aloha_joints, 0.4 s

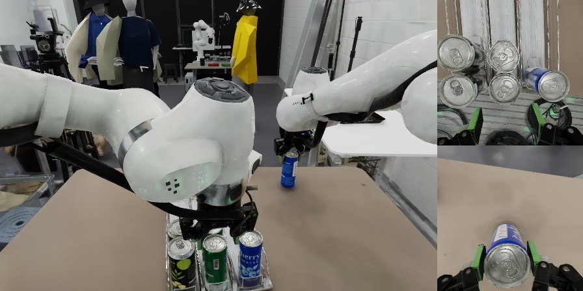R joints 4 25 8 -96 -5 136 5, 720 -262 111, 27 5 -96, 19 -98 0, 53. L joints -11 -21 -50 -132 -2 124 -69, 264 -12 170, 25 5 -97, 19 -98 0, 64. Camera -153 -26 581, 90 2 -43, 1 -100 -2
[-0.193, -0.359, -0.868, -2.308, -0.028, 2.164, -1.206, 0.79, 0.066, 0.428, 0.148, -1.681, -0.095, 2.382, 0.088, 0.65]

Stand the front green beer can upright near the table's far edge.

[-0.151, -0.290, -0.904, -2.353, 0.027, 2.266, -1.239, 0.78, 0.065, 0.407, 0.151, -1.684, -0.093, 2.369, 0.091, 0.93]
